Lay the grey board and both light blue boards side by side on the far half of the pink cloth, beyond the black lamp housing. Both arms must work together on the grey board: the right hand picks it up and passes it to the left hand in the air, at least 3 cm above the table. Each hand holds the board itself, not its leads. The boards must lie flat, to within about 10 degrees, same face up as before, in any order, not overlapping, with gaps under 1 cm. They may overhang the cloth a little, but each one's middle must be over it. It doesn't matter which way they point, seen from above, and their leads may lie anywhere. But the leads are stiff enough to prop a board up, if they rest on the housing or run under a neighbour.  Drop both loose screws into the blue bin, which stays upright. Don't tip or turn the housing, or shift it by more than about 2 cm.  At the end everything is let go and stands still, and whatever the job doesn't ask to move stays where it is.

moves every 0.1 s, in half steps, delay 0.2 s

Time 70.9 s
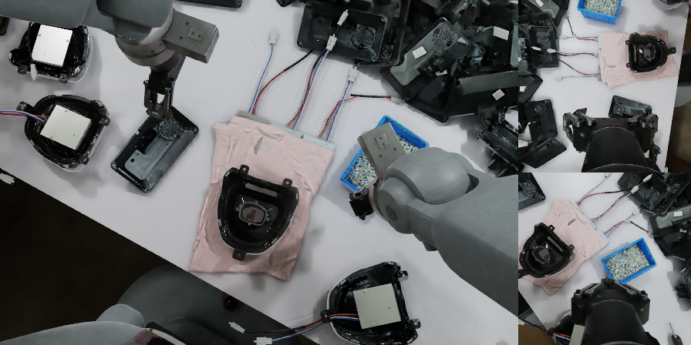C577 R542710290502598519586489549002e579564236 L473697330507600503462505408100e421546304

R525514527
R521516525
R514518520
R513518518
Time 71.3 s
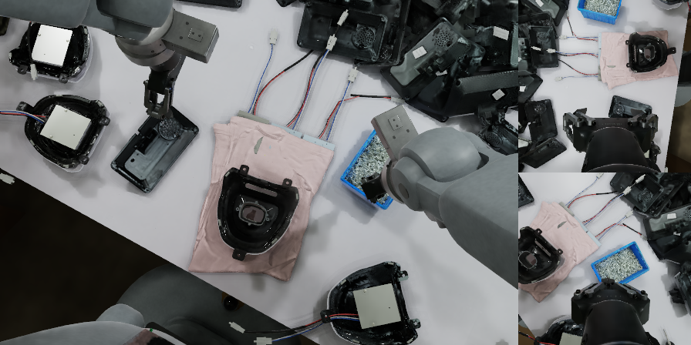C577 R547712296502598519587489549002e577565240 L473697330507600503462505408100e421546304

R511518515
R511518512
R508518509e491510517
R508516509e491510517
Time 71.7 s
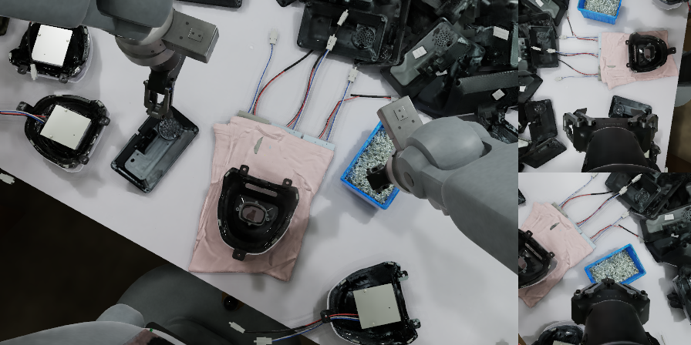C577 R549715299502598519587489549002e576568243 L473697330507600503462505408100e421546304

R505516509
R504514507
R502510503
R503510505
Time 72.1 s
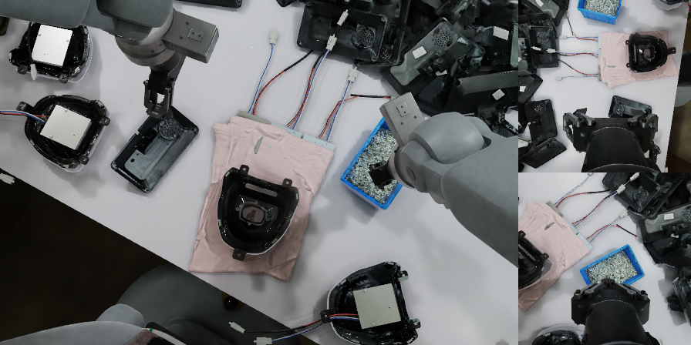C577 R550718301502598518587489549002e576570245 L473697330507600503462505408100e421546304

R503512505
R501510502
R501508502
R502510503
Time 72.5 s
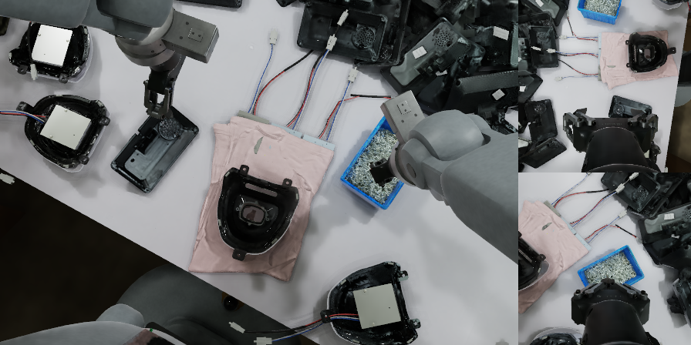C577 R551719302502598518587489549001e575571246 L473697330507600503462505408100e421546304

R502508503
R500506500
hold
R499504498
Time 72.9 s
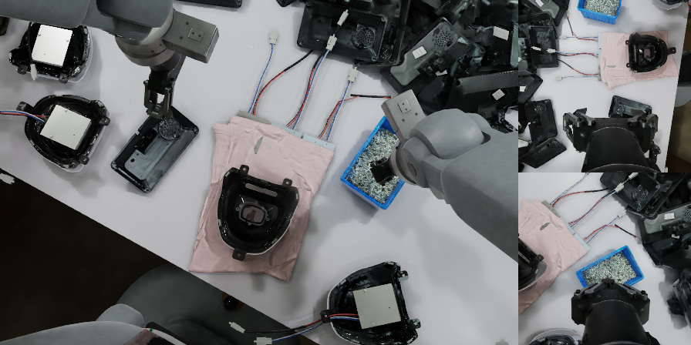C577 R552720303502598519587489549001e575572247 L473697330507600503462505408100e421546304

hold
hold
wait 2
R500500500500500500514
R500500500500500500514
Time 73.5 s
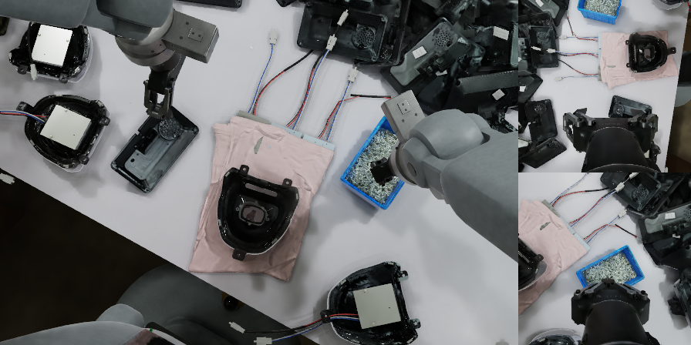C577 R551720303502598518587489549001e575572247 L473697330507600503462505408100e421546304

R500498500500500500511
hold
R502472495
R502446492
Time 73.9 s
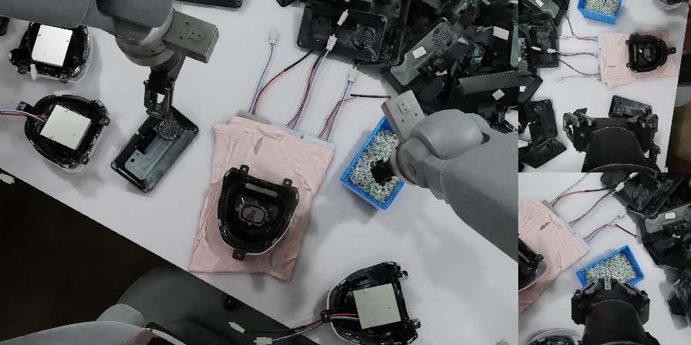C577 R551720303502598518587489549014e575571246 L473697330507600503462505408100e421546304

R510420485500500500540
R513410474500500500540
R519410469502500499540
R520414461502500499540
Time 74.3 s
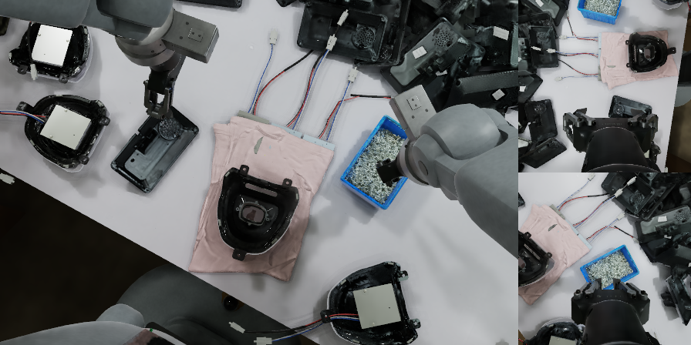C577 R552709300501598518586490549035e575563240 L473697330507600503462505408100e421546304

R518426462500500500540e476432445
R516438468500500500532e465438458
R514466483501500497517
R504488495501500497506
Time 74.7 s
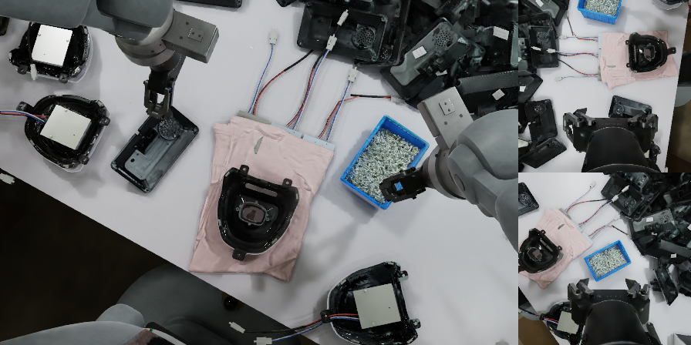C577 R556693293501598518586490549090e574551228 L473697330507600503462505408100e421546304

hold
hold
hold
hold
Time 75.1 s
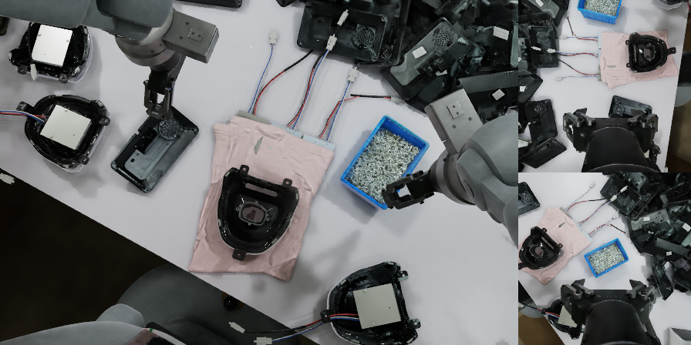C577 R557691292502598518586489549101e571547226 L473697330507600503462505408100e421546304

hold
hold
hold
hold
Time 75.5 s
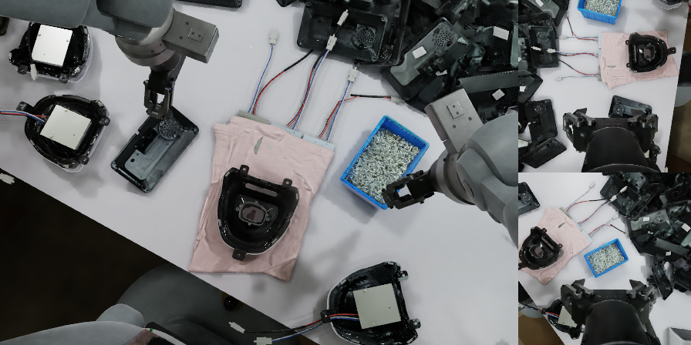C577 R557690292502598518586489549101e571547226 L473697330507600503462505408100e421546304

hold
hold
hold
hold
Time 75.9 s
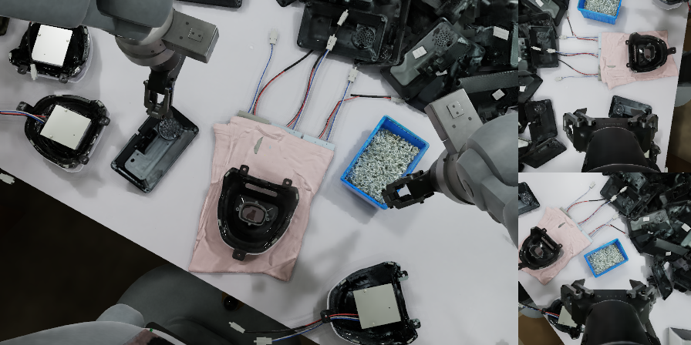C577 R557690292502598518586489549101e571547226 L473697330507600503462505408100e421546304

hold
hold
hold
hold
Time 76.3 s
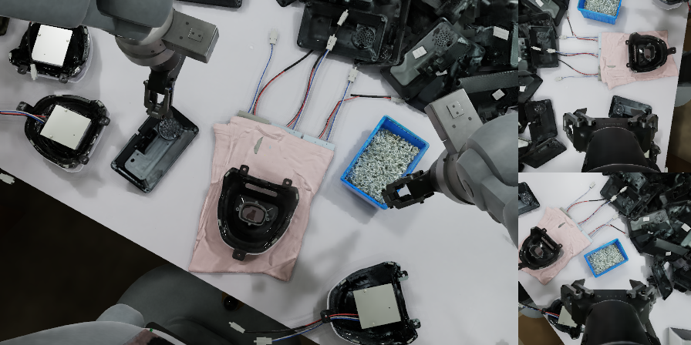C577 R557690292502598518586489549101e571547226 L473697330507600503462505408100e421546304

done
